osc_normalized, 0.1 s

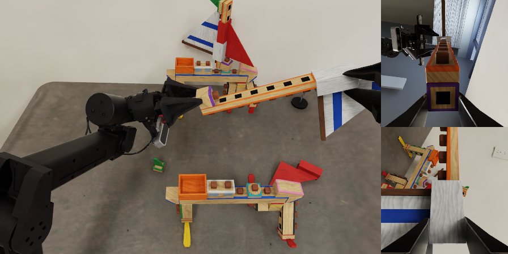R 360 -272 430, 73 58 -36, 15 38 91, 35. L 389 -2 361, -2 -96 29, 99 -6 -13, 31. Camera 6 11 716, 65 0 -76, 2 -100 1

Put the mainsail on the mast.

[-0.003, 0.003, 0.003, 0.006, -0.001, 0.002, 1.00, -0.002, -0.006, 0.005, 0.000, 0.000, 0.000, 1.00]
